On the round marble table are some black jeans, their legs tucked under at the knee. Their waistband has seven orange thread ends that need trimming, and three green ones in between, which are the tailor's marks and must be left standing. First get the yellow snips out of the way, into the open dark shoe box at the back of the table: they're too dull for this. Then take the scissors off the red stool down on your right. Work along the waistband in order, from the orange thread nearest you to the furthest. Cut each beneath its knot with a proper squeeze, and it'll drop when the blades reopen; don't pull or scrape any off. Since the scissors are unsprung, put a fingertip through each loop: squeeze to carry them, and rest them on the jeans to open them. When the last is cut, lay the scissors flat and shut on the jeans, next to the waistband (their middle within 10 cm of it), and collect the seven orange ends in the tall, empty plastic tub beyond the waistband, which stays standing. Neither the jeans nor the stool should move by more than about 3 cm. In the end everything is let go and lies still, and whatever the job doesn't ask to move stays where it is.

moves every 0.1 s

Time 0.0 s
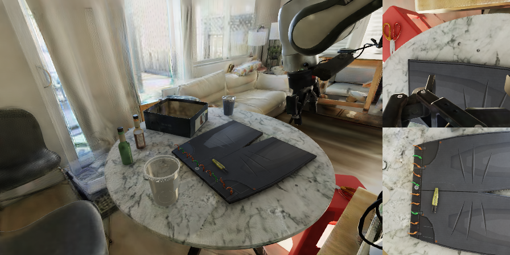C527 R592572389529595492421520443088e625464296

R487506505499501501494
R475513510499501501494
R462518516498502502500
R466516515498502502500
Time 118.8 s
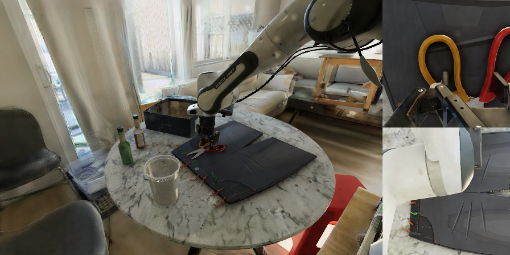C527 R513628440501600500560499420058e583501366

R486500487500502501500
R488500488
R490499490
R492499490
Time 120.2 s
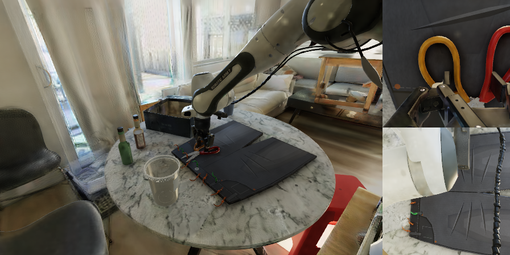C527 R508628435501600500558499419049e581501365

R500498497500500501460
R501498498500500501460
R501499498500500501462
R500499498500500500462
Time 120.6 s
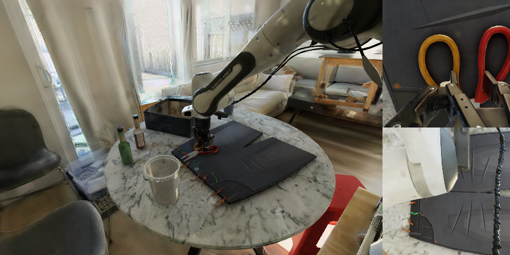C527 R508628435501600500558500419038e581500365

R500499498500500500462
R500499498
R500499498
R500499498
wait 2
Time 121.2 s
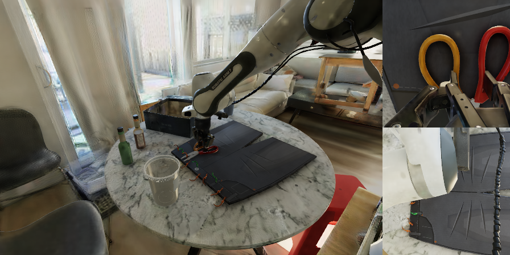C527 R508628435500600500558500419038e581500364

hold
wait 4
R500499501500500500517
R500499501500500500517
R500499501500500500517
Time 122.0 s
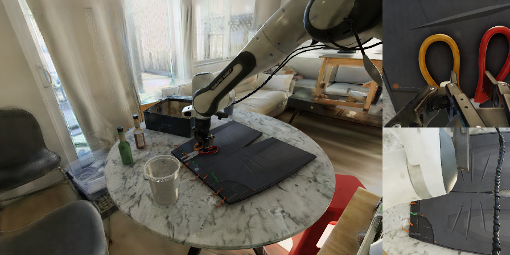C527 R508628434500600500559500419042e581500364

R500499501500500500516
R502500502500500500508
R503501502
R504502502
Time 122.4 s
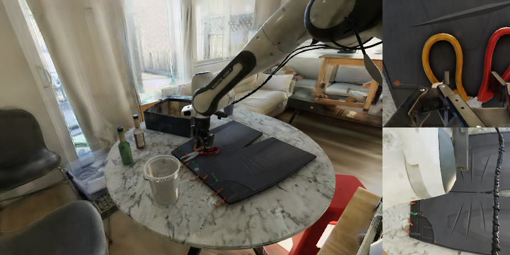C527 R507627434500600500559500419054e581500364

R503502501
R502502501
hold
hold
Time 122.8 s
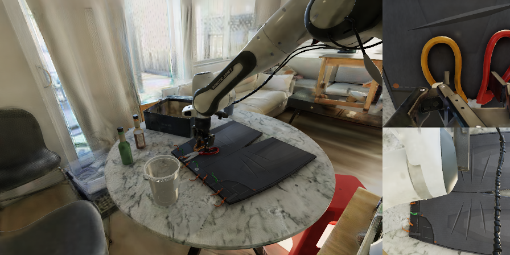C527 R508628435500600500558500419054e581500364

hold
R512502508500499500500
R524502516500497500500
R533503523500497500500
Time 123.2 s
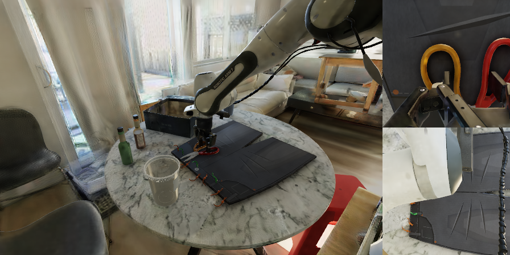C527 R511628437500600499558499419054e583500365

R535502526
R531501524
R524501519501498500510
R517500515501498500510
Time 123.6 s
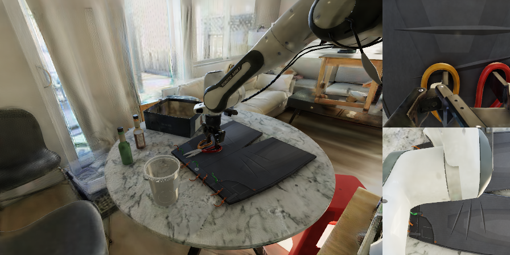C527 R521628444501600499559499419061e587500368

R513500512501498500507
R509500509
R508500509
R508500509
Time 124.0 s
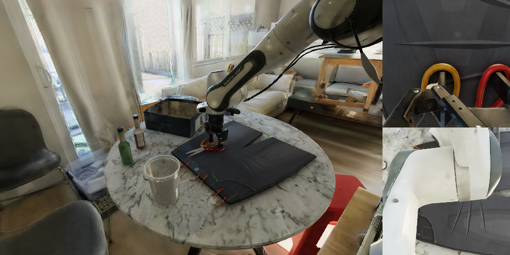C527 R525628446501600499559499419065e588500368

R508500509
R508500509
R506498508
R503496506
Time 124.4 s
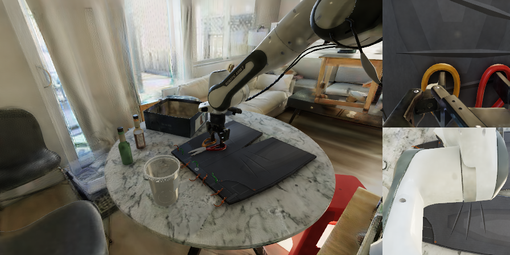C527 R527628447501600499559499419065e589500369

R501496505
R500496504
R500497503500498501460
R500497503500498501460
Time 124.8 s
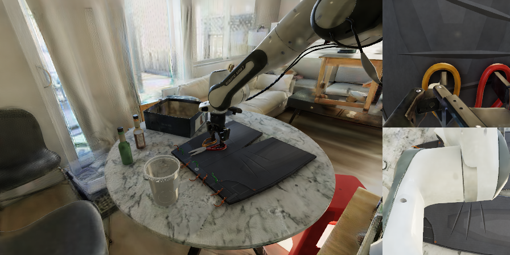C527 R527628447501600500559499419056e589500369

R500497503500498501460
R500497503500498501460
R499498502500499500460
R498498501500499500468
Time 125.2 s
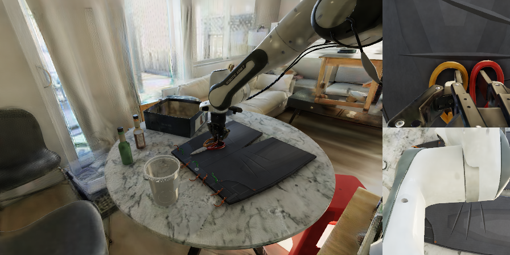C527 R527628448501600500560499420027e589499369

R498499501500500500473
R498499501500500500473
R498499501500500500473
R498499501
hold
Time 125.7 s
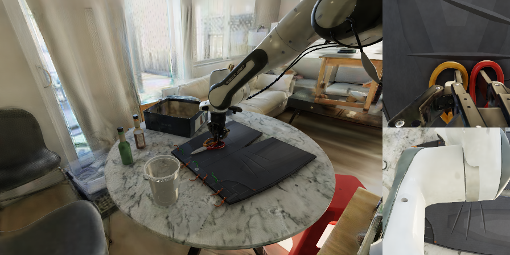C527 R527627448501600500560500420027e589499369

hold
hold
hold
hold
hold
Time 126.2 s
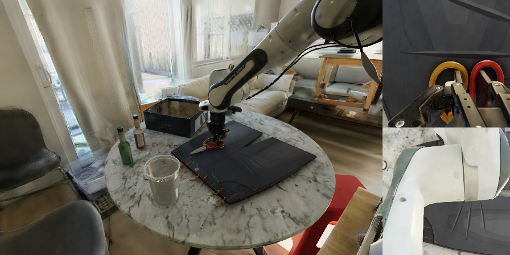C527 R527627448500600500560500420027e589499368

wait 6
R500500500
R500498500
R491498510500504500490
R482498519500508500490
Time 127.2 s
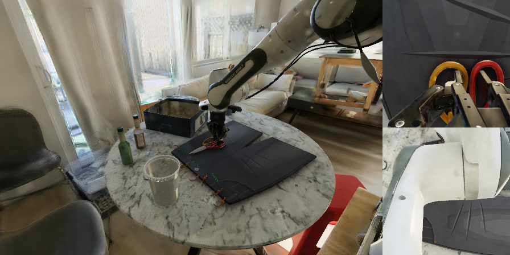C527 R526626449501600500560499420027e588500369

R473499528500511500490
R468502533500514500490
R473507525500511500490
R480511516501508500490
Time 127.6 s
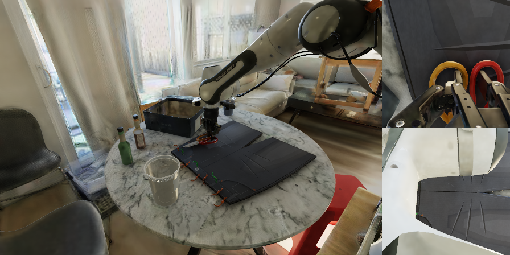C527 R519625456501600499553499415027e584506371

R489511509501505500490
R496508505500504500490
R499504505500504500514
R501501504500504500510
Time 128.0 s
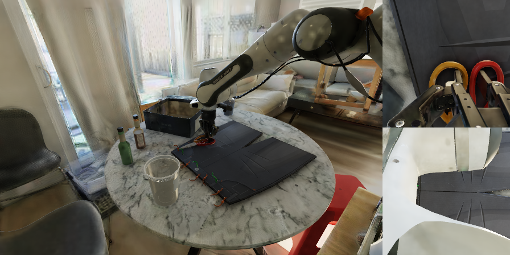C527 R516627457500600499552499414030e583510372

R501501504501504500510
R501501502500503500500
R502503501
R502503501
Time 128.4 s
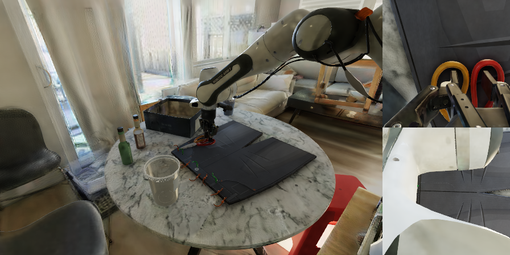C527 R516627457500600499550499413037e583510372

R501503501
R501502501
hold
hold
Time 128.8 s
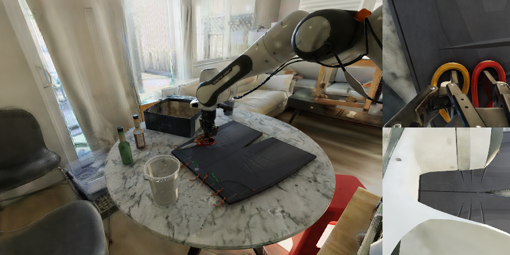C527 R517628457500600499549499413037e583511372

hold
R492499497501501500500
R485500493
R485500493
R483501492
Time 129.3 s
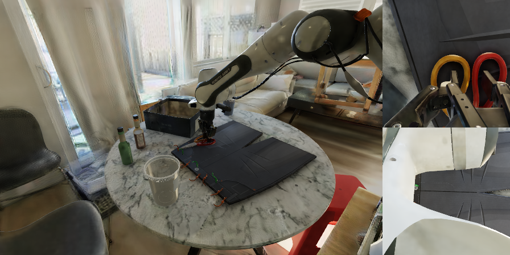C527 R514627456500600499548499412037e582511372

R483501493
R484501494
R486501494
R489501496
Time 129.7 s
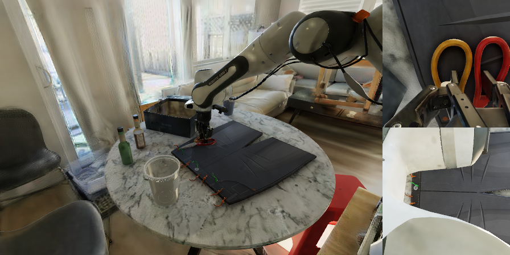C527 R510628454499600499548500412037e580511371

R493501497
R496501499
R498501499500500499521
R499500500500500499521
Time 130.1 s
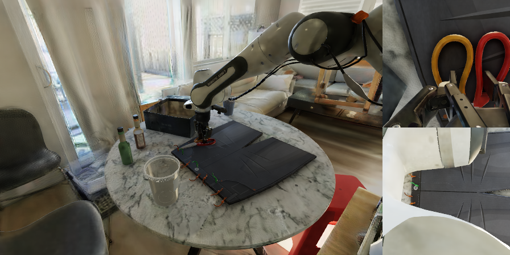C527 R509628454500600499548500412044e580512371

R498500499500500499518
R498500499501500499509
R498501499
R499501499
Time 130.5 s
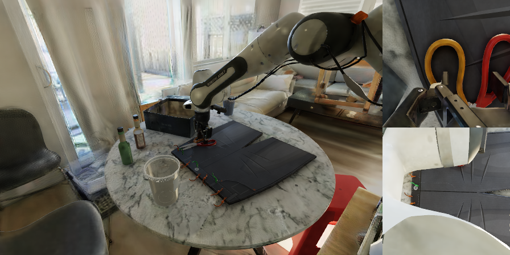C527 R509628454500600500547500412058e579512371

R499500499
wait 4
R498500499
R495500497
R493500496
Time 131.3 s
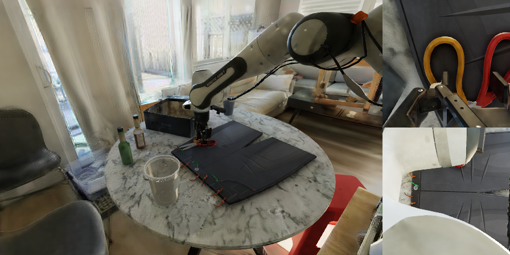C527 R508628453500600500547500412058e579512371

R493500496
R495500498
R498500500
hold
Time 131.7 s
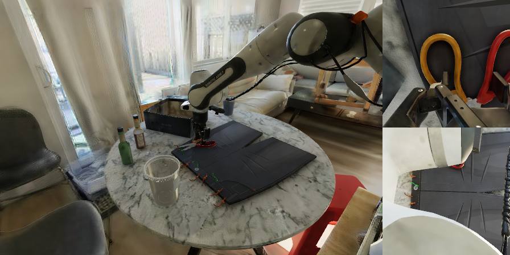C527 R506628452501600500547500412058e578512370

hold
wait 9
R493500496
R488500493
R485500490
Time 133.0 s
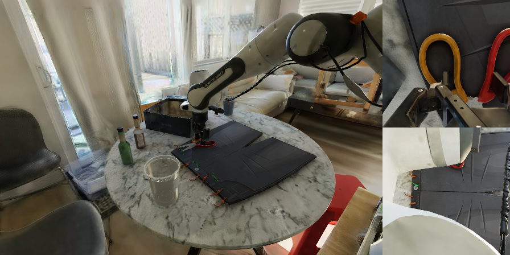C527 R505628451500600500548500412058e578512370

R485500491
R487500491
R490500493
R491500493
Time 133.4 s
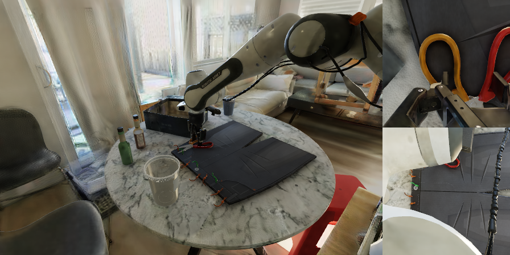C527 R501628449500600500548500412058e576513369

R492500493
R492500493
R495500495
R498500497
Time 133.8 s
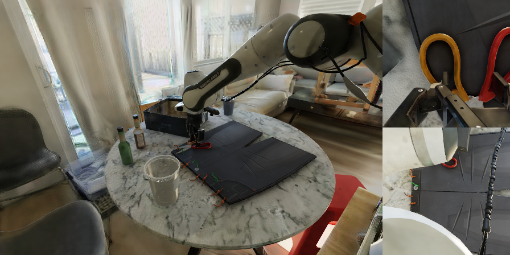C527 R499628448500600501548500412058e575513369

R500500498
hold
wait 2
R500500498499500499460
R500499498499500499460
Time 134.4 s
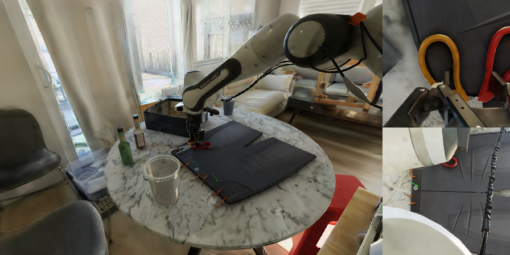C527 R499628448500600500548500412049e575513369

R500499499499500500460
R499499499499500500460
R499500499499500500463
R499500499499500500464
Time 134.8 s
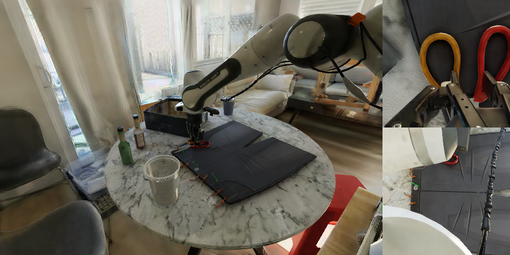C527 R500628448501600500548500412036e575513369

R499500499500500500464
hold
hold
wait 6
R499500499500500501518
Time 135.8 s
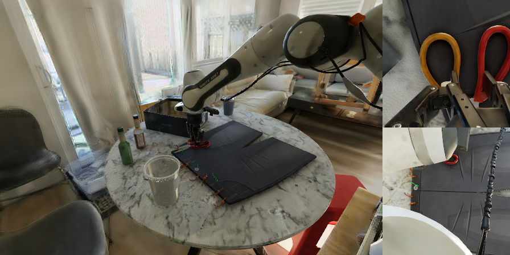C527 R500628448501600500548499412036e575513369

R499500499500500501518
R499500499500500501518
R501500500500500500510
R503500502
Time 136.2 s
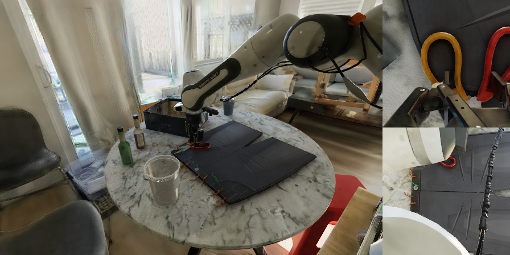C527 R498627447500600500548499412054e575513369

R504501502
R504500502
R504500502
R503500502
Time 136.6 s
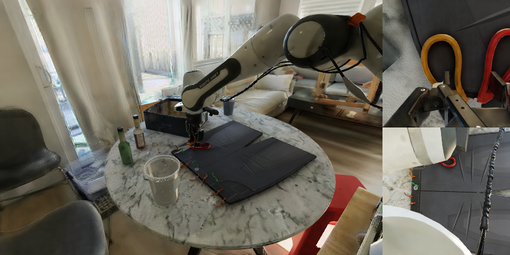C527 R499628447501600499547499412054e575513369

R502500501
hold
hold
R513501505
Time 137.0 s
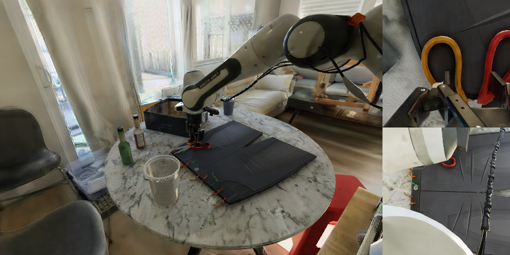C527 R499628448501600500547499412054e576513369

R525502510
R535501516
R539499517
R537499515
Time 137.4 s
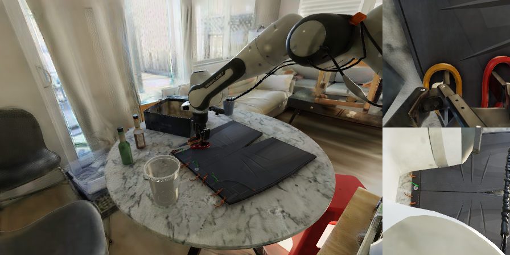C527 R508629453501600500546500411054e578513371

R531499511500498500510
R500500500500500500510
R500500500500500500508
R496499499
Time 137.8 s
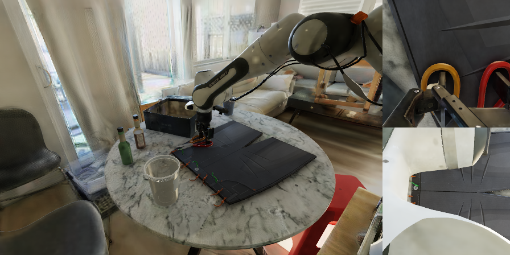C527 R511629455501600500546499411064e580512372

R497499499
R497499500
R497499500
R497497500
R497496500
R497496499
R497496499
R497496500
R498496500
R505496501
R511495503500499500500
R516495504500498501500
R519496504
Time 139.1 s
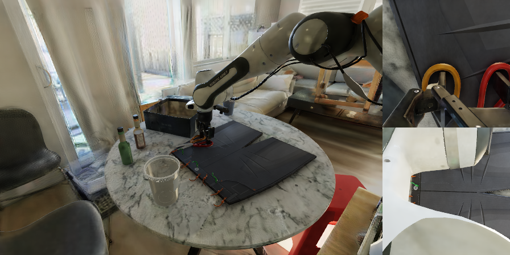C527 R513629456501600500545500411064e581512372

R519497503
R517497501
R514497500
R513497500
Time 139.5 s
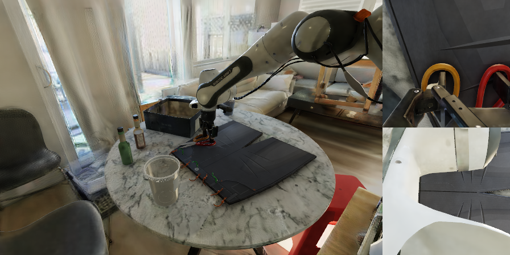C527 R517628457501600500546500411064e583511372

R510495499
R507494498
R505494497
R504495496
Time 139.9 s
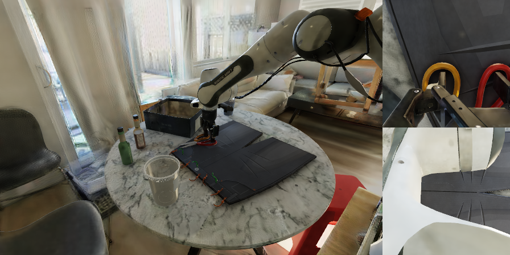C527 R518628458501600501546500411064e583510372

R504496496499497500460
R504497496499497500460
R504498496499498500460
R503498497499499501460
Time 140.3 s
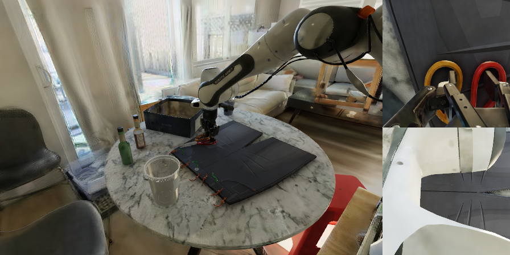C527 R519627457501600500547500412037e584509372

R502499498499500501460
R500500499499500501468
R498500500500500501472
R497500500500500501472
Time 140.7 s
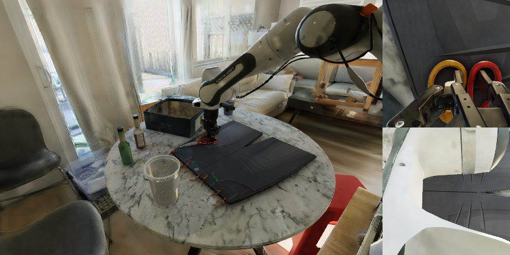C527 R519627457501600500548499412028e585508372

R497500500500500501472
R497500500
hold
hold
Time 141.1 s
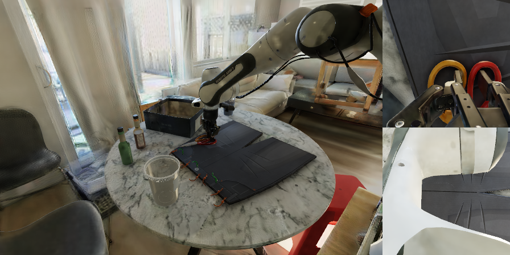C527 R519627457500600500548500412028e585508372

hold
hold
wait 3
R503498490500507500490
R506495480500514500490
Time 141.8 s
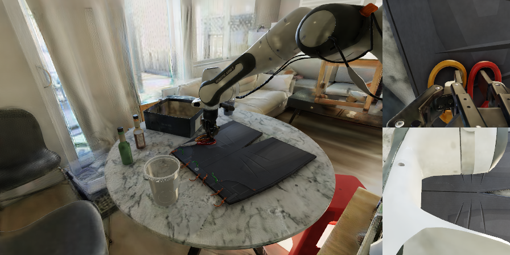C527 R518627456499600500546500411028e585507371

R510495469500521499490
R513495461500525498490
R514495457500527498490
R513496456501527497490
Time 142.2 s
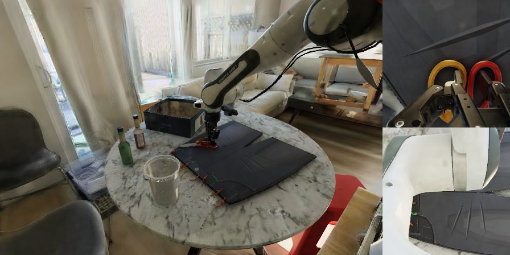C527 R520627447498600499525499403027e586501368

R511496455501527497490
R509496456501527497490
R507495456501528498490
R505495457501528498490
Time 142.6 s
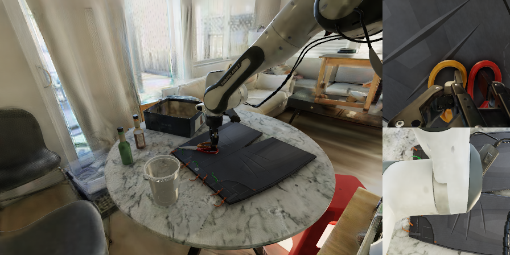C527 R520627435498600498499498400027e585494362

R502496459501527498490
R500496462501525498490
R499496471501520498490
R499496477501517498490
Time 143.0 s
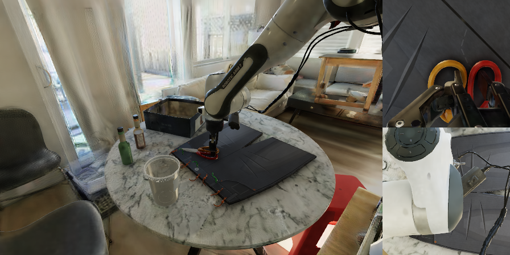C527 R519627424499600498477498403027e584489356

R499496481502515498490
R499496485502514498490
R498496486502512499490
R498496488501511499490
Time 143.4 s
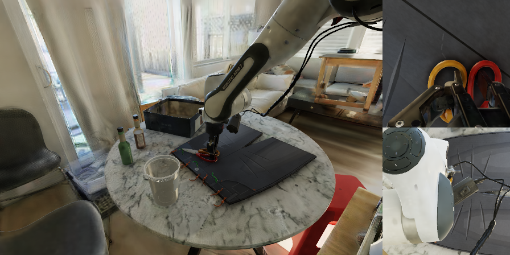C527 R519627419499600499466498406027e583488354

R498497490501509499490
R499499492501507499490
R498501493501507499490
R498503494501506498490
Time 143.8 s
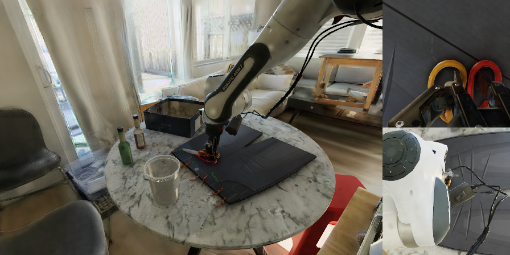C527 R518627417499600499460498408027e582487353

R499502495501505498490
R499502496501504498490
R500502496501503498490
R500502497
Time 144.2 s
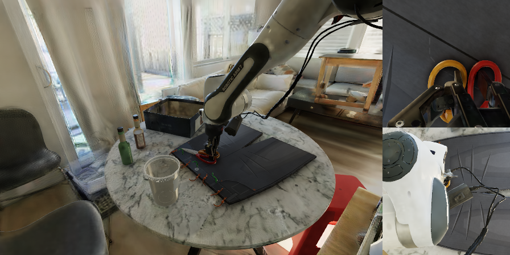C527 R518627417499600499458498409027e582487352

R500502497
R500502497
R500502497
R500502497
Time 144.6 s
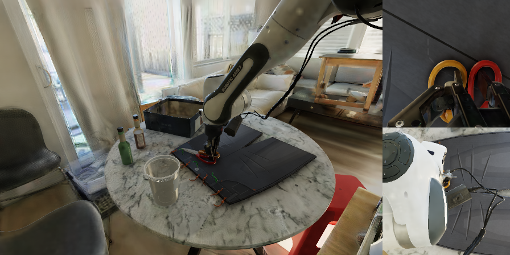C527 R518627417500600499457499410027e581487351

R501502498
R501502499
R501502499
R501502500
R501502500
R501502500
R501502500
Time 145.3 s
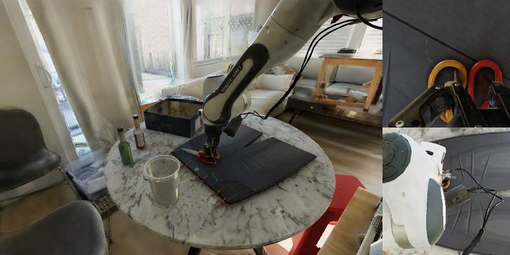C527 R518627416500600500456500410027e581487351

R501502500
R501502500
R501502500
R501502500500499500514
